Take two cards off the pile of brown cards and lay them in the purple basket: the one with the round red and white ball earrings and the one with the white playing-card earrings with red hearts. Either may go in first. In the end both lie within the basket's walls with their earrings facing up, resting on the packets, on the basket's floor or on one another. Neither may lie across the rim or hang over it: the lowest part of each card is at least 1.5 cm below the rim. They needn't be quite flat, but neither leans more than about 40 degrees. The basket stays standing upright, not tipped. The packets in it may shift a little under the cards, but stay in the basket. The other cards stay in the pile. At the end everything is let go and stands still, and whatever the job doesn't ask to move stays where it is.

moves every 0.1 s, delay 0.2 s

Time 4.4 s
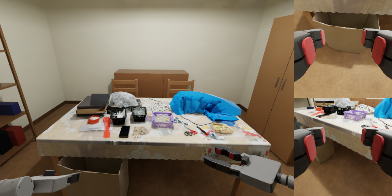C521 R600652415440527575578500563106e670588272 L391673393494569572600505503106e426634263 E500521

B510499511
B515498515
B519498518
B520497520
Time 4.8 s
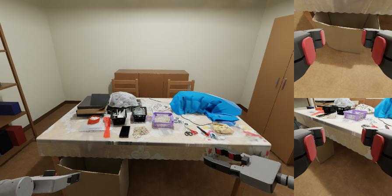C521 R599652417439528575578500563106e670588275 L389673393494569572600505504106e426634264 E500521

B521497521
B521496521
B521496521
B520496522
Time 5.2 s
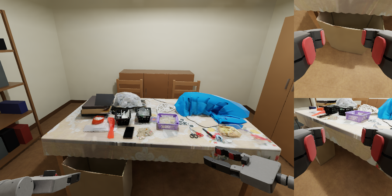C521 R596652414440528575578500562106e666588270 L387673392494569572600505503106e422634263 E500521

B520496522
B520497522
B520497522
B520497522
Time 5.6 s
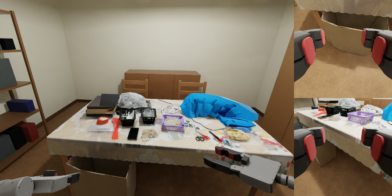C521 R592648415440528575578500562106e662584272 L382669393494569572600505503106e418630264 E500521

B520496521
B520496521
B521496521
B521496522
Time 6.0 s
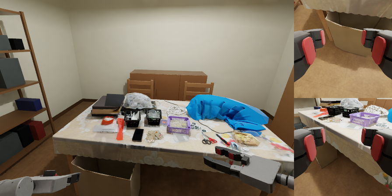C521 R596653415440528575578500563106e666589272 L387674392494569572600505503106e423635263 E500521

B521496522
B520497522
B520497522
B520497522
